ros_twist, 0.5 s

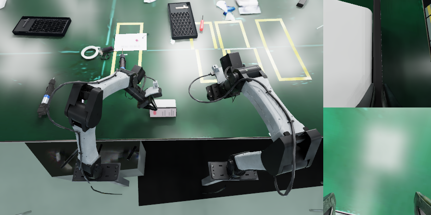R 298 -241 175, 31 9 -95, 27 -96 0, 80. L 296 42 61, -28 -63 -72, -93 0 37, 8. Camera -113 -7 848, 46 2 -89, -1 -100 -2

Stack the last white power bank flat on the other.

right_twist: {linear: {x: 0.000, y: 0.000, z: 0.000}, angular: {x: 0.00, y: 0.00, z: 0.00}}
right_gripper: {position: 0.081}
left_twist: {linear: {x: 0.004, y: 0.011, z: 0.016}, angular: {x: 0.01, y: -0.01, z: 0.00}}
left_gripper: {position: 0.030}
